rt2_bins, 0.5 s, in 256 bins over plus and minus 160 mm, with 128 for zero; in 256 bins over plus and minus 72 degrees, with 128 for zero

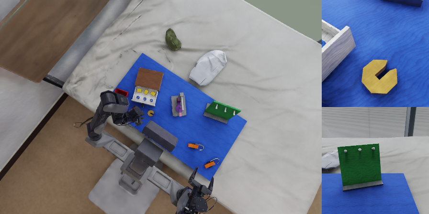R 147 -336 265, 90 1 -44, 0 -100 -2, 95. L 231 162 80, 43 -29 -86, -56 -83 0, 33. Camera 208 -14 1204, 13 9 -99, 55 -83 -1

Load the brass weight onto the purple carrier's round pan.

0 128 128 128 128 128 128 0 150 116 105 122 118 123 87
